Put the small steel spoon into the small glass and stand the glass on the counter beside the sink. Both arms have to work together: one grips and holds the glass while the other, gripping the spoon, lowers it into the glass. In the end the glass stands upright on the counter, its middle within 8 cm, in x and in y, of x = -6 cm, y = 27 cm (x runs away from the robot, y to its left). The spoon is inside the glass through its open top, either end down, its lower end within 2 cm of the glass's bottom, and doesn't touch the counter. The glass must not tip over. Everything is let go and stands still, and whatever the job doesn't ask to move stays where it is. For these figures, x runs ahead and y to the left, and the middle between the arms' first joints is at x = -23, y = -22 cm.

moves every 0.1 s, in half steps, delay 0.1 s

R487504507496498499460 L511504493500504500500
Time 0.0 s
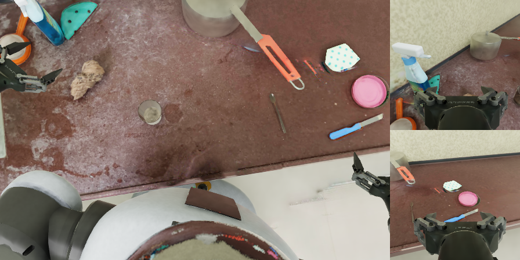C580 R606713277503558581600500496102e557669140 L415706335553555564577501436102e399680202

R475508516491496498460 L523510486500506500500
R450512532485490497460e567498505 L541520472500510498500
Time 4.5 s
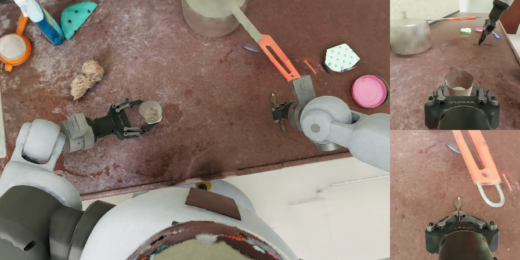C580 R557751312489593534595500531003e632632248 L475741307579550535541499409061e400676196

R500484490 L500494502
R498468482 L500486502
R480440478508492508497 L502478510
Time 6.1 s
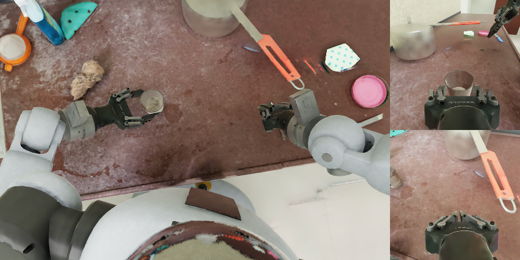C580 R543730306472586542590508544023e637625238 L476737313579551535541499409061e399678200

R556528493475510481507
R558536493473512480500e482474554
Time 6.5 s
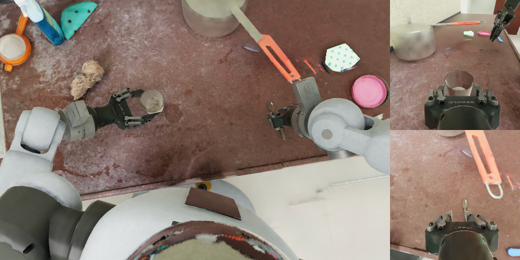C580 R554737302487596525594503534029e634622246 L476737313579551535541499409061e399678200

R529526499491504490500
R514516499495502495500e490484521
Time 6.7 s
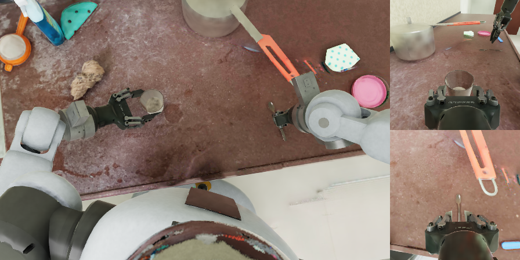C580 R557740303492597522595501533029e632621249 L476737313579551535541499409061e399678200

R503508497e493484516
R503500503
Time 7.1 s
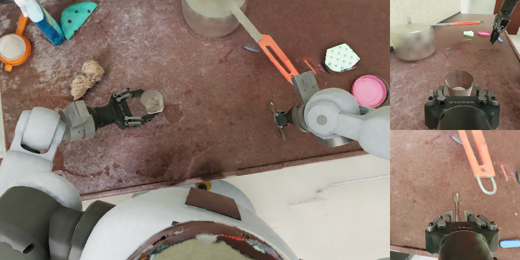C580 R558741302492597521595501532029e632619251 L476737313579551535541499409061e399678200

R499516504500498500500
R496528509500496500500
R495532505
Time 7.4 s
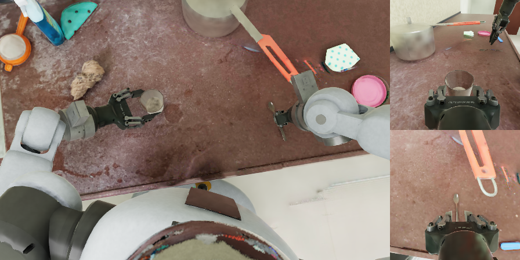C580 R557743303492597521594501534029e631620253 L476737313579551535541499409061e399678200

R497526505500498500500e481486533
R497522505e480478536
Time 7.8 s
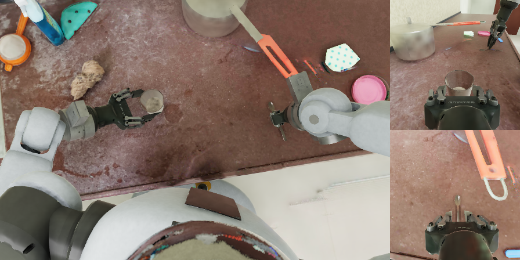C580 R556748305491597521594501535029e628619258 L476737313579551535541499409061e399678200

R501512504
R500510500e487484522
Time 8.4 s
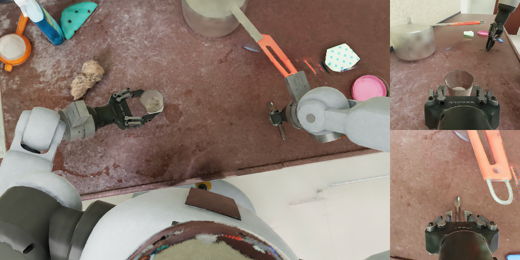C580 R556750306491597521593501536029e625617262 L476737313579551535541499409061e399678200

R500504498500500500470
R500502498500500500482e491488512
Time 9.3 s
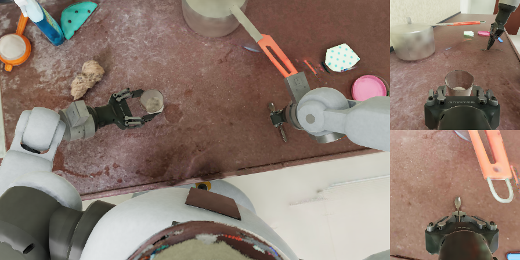C580 R556749305491597521593501536003e625614262 L476737313579551535541499409061e399678200

R447412492517484521497
R424410499522484526497
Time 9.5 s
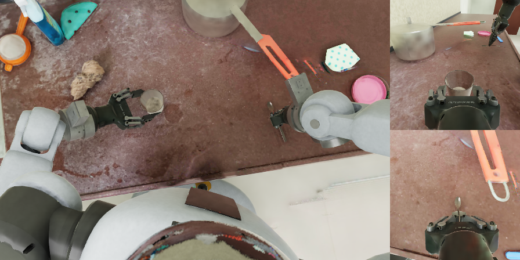C580 R551739304483595526591504542003e628610257 L476737313579551535541499409061e399678200

R407418505524482525497
R393428507524480525497
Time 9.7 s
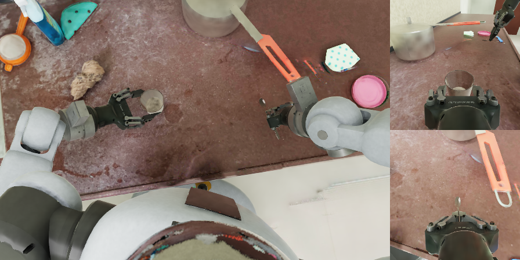C580 R542731304473590533587508548003e630609253 L476737313579551535541499409061e399678200

R388434514526482525497
R384444515526482525497e498540511
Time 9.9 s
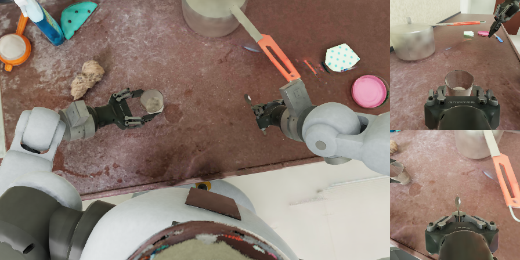C580 R531724307463584540583510554003e630610253 L476737313579551535541499409061e399678200

R380452512524482523497e495554522
R380458514524484523497
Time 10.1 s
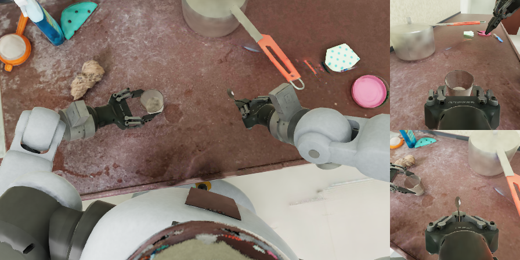C580 R519719308454577545579512561003e629615255 L476737313579551535541499409061e399678200

R377460517528482524497
R378468514528484522497
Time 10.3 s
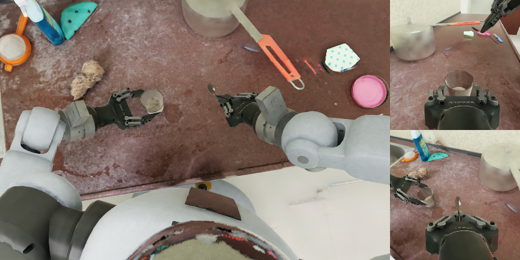C580 R506714311445567550573511567003e626620260 L476737313579551535541499409061e399678200

R380474516527486520497e460582548
R377478517530484522497e453596544
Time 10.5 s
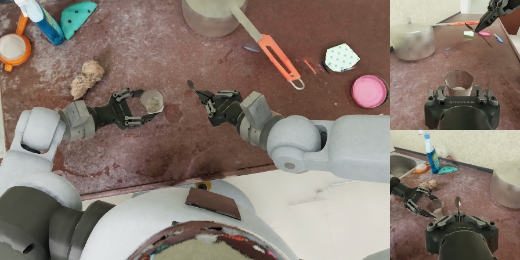C580 R494711313438557553569508572003e622627265 L476737313579551535541499409061e399678200

R377482518528488522497
R385490517525490519497
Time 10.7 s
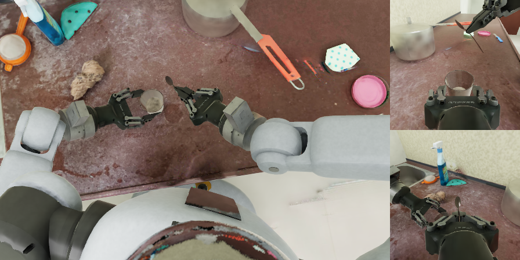C580 R481709315431546556565505576003e617636270 L476737313579551535541499409061e399678200

R389492516527490518497e434588534
R420500510520492514497e450574516
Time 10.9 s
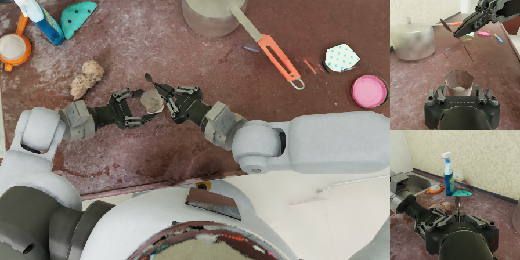C580 R472708316427538557562502578003e612642274 L476737313579551535541499409061e399678200

R446506506511496510497
R473500508507498504497
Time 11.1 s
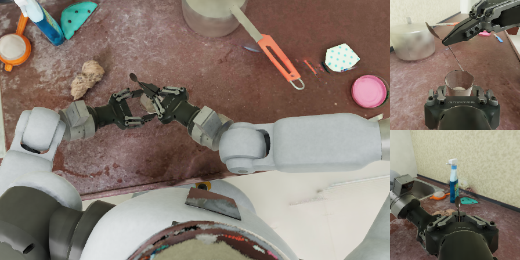C580 R464708317424530557560500580003e607649275 L476737313579551535541499409061e399678200

R488500503
R496496501
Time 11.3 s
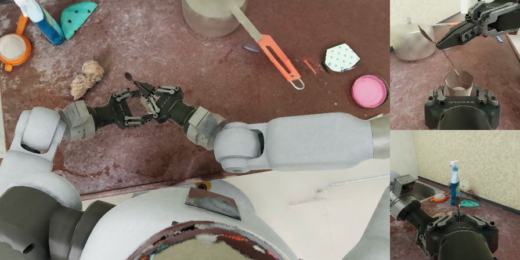C580 R463709317424530558560499580003e605651276 L476737313579551535541499409061e399678200

R496496499
R496496499
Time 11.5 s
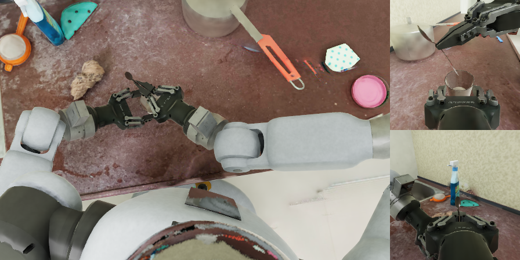C580 R463709317424529558560499580003e605651276 L476737313579550535541499409061e399678200

R496496499
hold
hold
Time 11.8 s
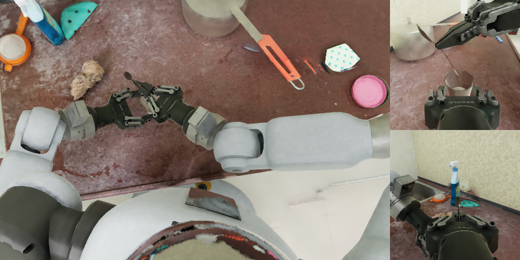C580 R463708317424529558560499580003e605651276 L476737313579550535541499409061e399678200

hold
R505524497
R513550493
R520578489
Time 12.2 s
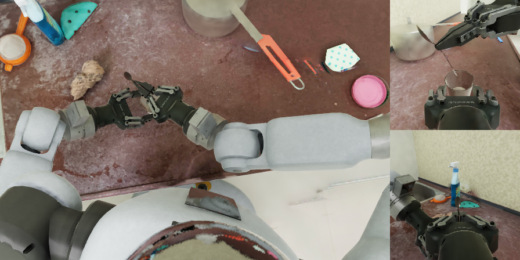C580 R463712317423528557559499580003e605652275 L476737313579550535541499409061e399678200

R522584491e504548466
R519568494e505542468
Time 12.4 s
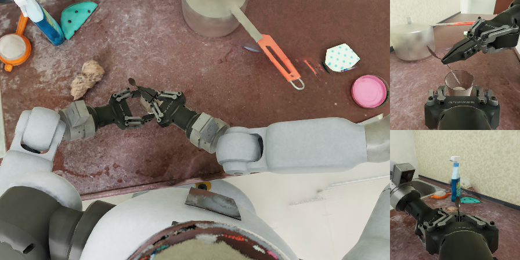C580 R465720315423528557559499581003e605656273 L476737313579550535541499409061e399678200

R516546496
R508520500498502500519
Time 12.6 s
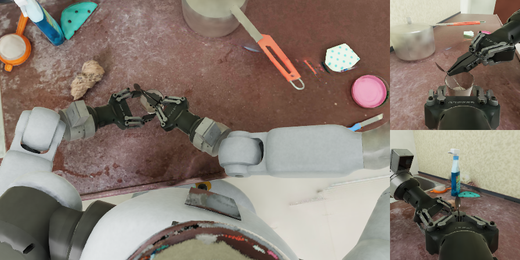C580 R466724315423528557560499580003e605659271 L476737313579550535541499409061e399678200

R506512499498502499519
R502506500500500500515
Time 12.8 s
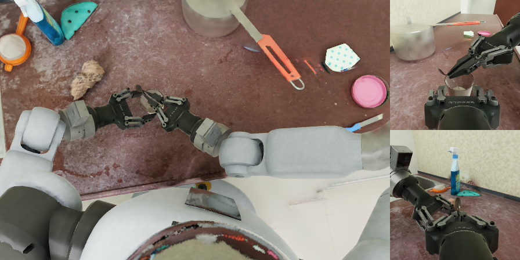C580 R466725315423529558560499580017e605660270 L476737313579550535541499409061e399678200

R502504500
R502504500
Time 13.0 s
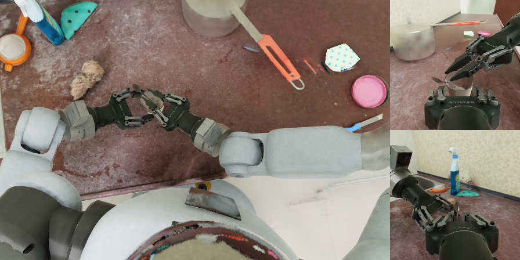C580 R466725315423528557560499580021e605660270 L476737313579550535541499409061e399678200

R502504500
R502504500
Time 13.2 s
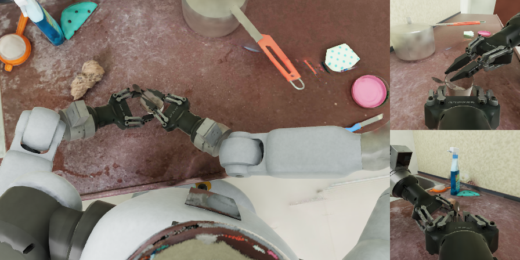C580 R466725315423528557560499580021e605660270 L476737313579550535541499409061e399678200

hold
hold
R520488487 L479496499500496502490
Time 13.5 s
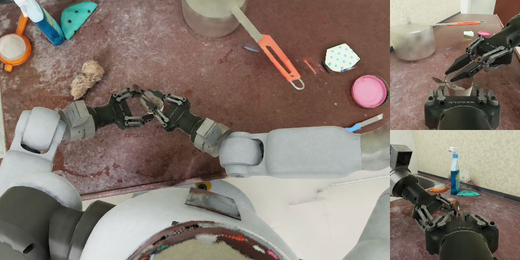C580 R467726315423529557560499580021e606660270 L476737313579550535541499409061e399678200

R537474473 L460494495500492502490
R547460462 L427492488499486502490
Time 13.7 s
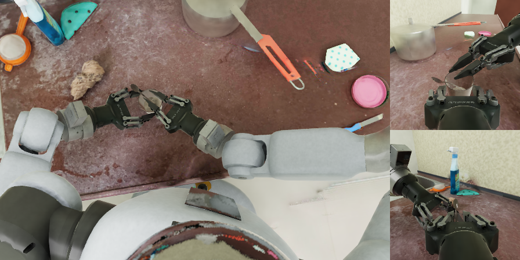C580 R471724313424529558560500580021e609658268 L473736312578551537543500410061e399676197

R550456458 L404490485498482500490
R543462463e550478451 L385492484499478502490
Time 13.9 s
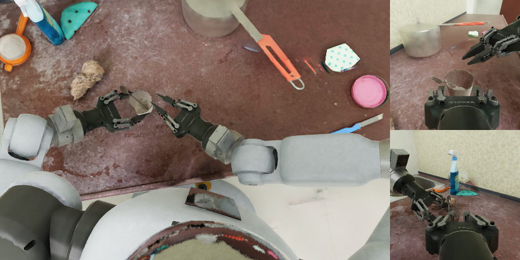C580 R476720308423529557560500580021e615655264 L464734311576550542549500413061e399672192

R534470471e541486456 L377496484499476502490
R515480486 L373496482499476502490
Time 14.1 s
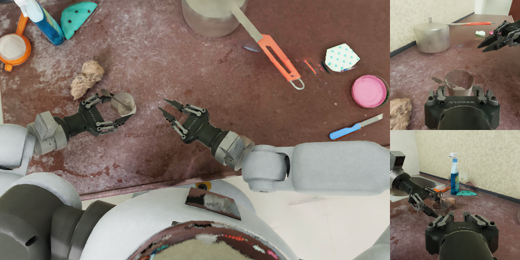C580 R479718306423529557560499580021e618653261 L455733310573550547554500416061e400669189

R501490496 L371498483499476502490e498450464
R498494500 L370502481499474502490e495452470
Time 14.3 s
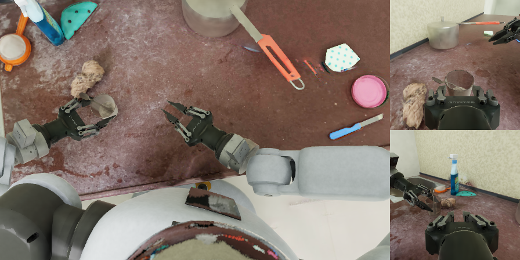C580 R480716305423529557560500580021e620652259 L439731308568550554563500422061e401663183

R498496500 L370508481499476502490
R498496500 L371514483500476500490
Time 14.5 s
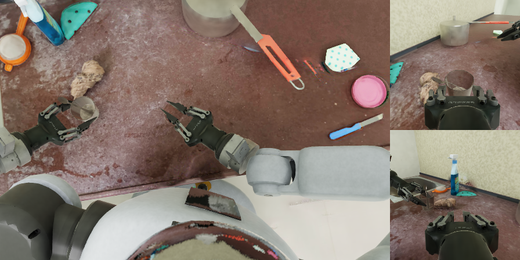C580 R480716305423529557560500580021e620652259 L430731307564550558568500426061e401660181

L370520481500474500490
L393532482498480500490e490486500
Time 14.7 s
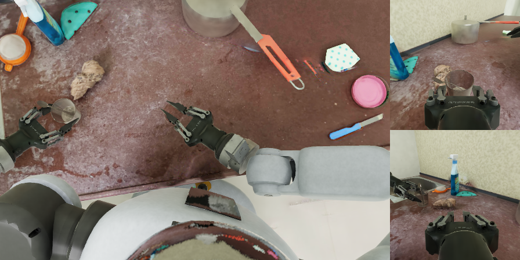C580 R480716305423529557560500580021e620652259 L417732306559549564574500432061e401659180

L416542485498486500490e480492511
L451540491498494500490
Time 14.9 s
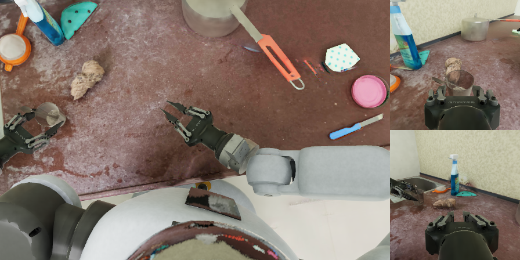C580 R480716305423529557560500580021e620652259 L406736304554549568578500437061e400658180

L474534494
L492520500
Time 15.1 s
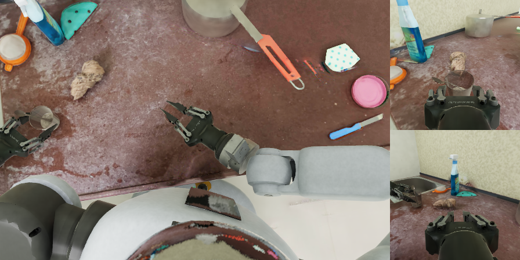C580 R480716305423529557560500580021e620652259 L403739304554550568579500438061e400658181

L496514499
L498508499500500500533e488490503
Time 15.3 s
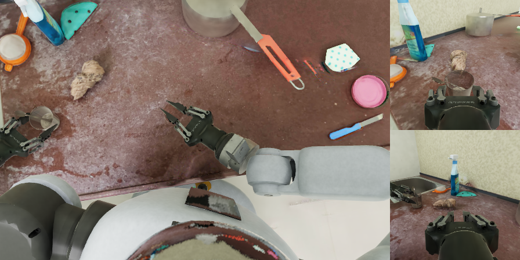C580 R480716305423529557560499580021e620652259 L403740304554550568579500438061e399659182

L498504500500500500533e486486503
L495506495498500500525
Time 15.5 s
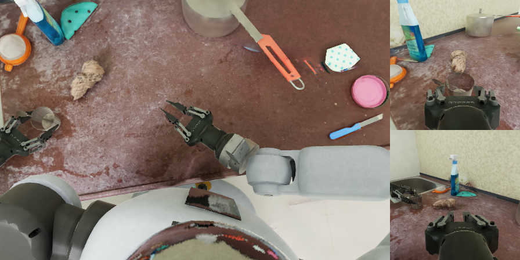C580 R480716305423529557560499580021e620652259 L403740304554549569579500438076e398659182

L495506495498498500508
L495504497
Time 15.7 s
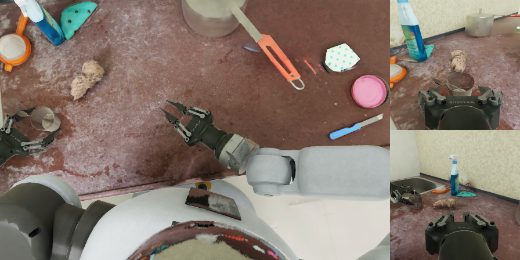C580 R480716305423529557560499580021e620652259 L403741304554549569579500438092e398658183

L497504497
L499502496
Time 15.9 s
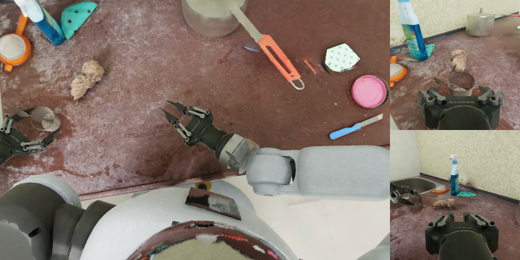C580 R480716305423529557560499580021e620652259 L403741304554549569579500439092e398658182

hold
hold
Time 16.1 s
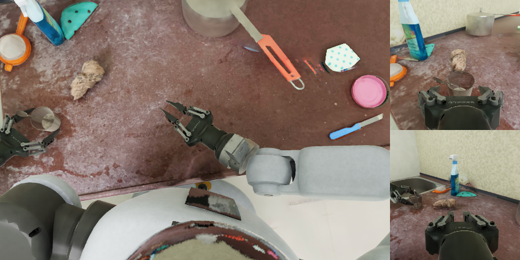C580 R480716305423529557560499580021e620652259 L403741304553550569579500439092e398658182

hold
L486494483
L471488466
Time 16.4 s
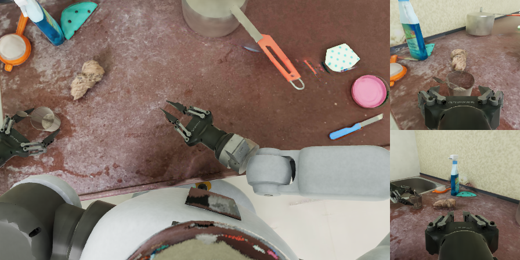C580 R480716305423529557560499580021e620652259 L403741303554549568579500439092e398657182

L453474447
L446462437
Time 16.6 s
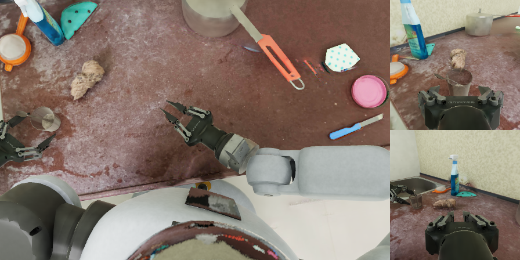C580 R480716305423529557560499580021e620652259 L398738297554549568579499438092e398654180

L452462445
L464464461e492452485
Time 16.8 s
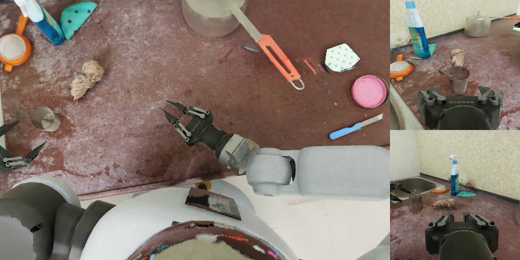C580 R480716305423529557560499580021e620652259 L394735293554549568579499439092e398650178

L481478482e490468494
L492494494
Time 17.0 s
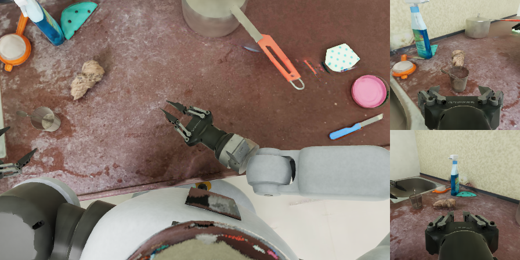C580 R480716305423529557560499580021e620652259 L391731289553550569579499439092e398646176

hold
hold
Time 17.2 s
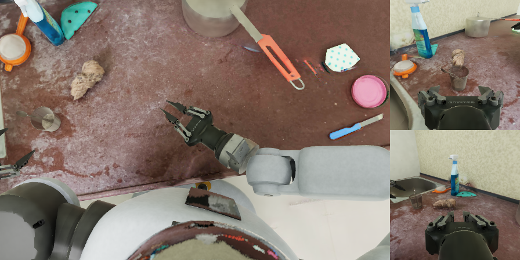C580 R480716305423529557560499580021e620652259 L391731289553550569579500439092e397646176

hold
hold
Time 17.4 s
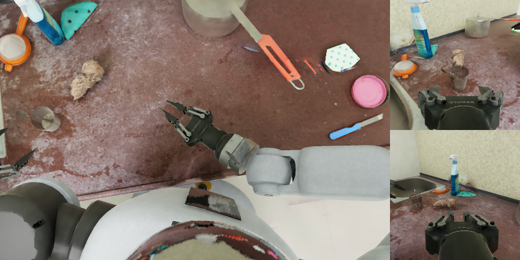C580 R480716305423529557560499580021e620652259 L391731289553550569579500439092e397646176

hold
hold
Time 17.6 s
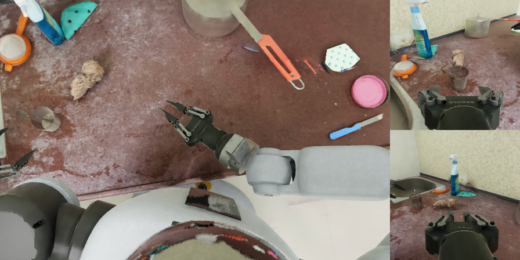C580 R480716305423529557560499580021e620652259 L391731289553550568579500439092e397646176

hold
hold
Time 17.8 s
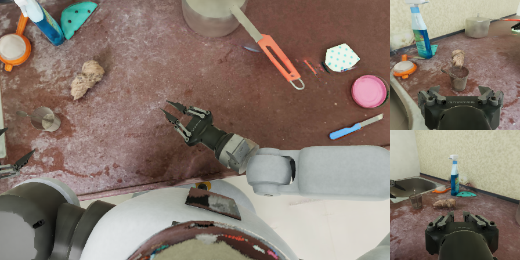C580 R480716305423529557560499580021e620652259 L391731289553550569579500439092e397646176

hold
hold
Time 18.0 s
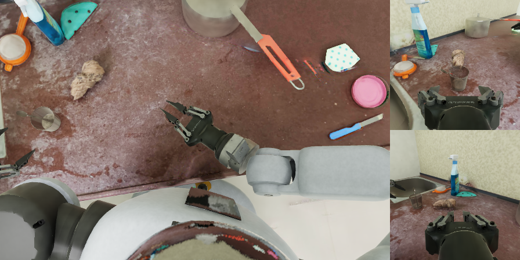C580 R480716305423529557560499580021e620652259 L391731289553550569579500439092e397646176

hold
hold
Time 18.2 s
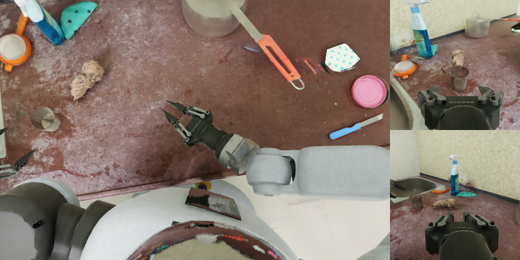C580 R480716305423529557560499580021e620652259 L391731289553550569579500439092e397646176

done
